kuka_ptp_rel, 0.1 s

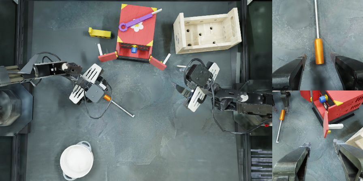R joints -4 -26 53 -53 26 70, 92 -141 186, 40 65 -64, 85 -52 -1, 39. L joints 26 8 46 -67 33 119, 55 118 35, -34 -49 -80, -81 59 -1, 43. Camera 3 4 952, 7 -2 -100, 0 -100 2

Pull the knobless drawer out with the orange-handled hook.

R: GRIP(39.6)
L: PTP_REL {A1 -0.02, A2 0.40, A3 0.06, A4 -0.67, A5 -0.18, A6 0.77}
L: GRIP(44.3)
